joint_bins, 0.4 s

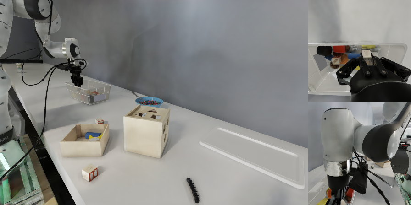R joints 20 21 26 -110 -14 128 46, 452 428 76, 2 -1 -100, -13 99 -1, 31. Camera 59 -748 357, 68 66 -32, 70 -71 4

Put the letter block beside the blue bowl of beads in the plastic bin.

128 128 128 127 127 129 128 122
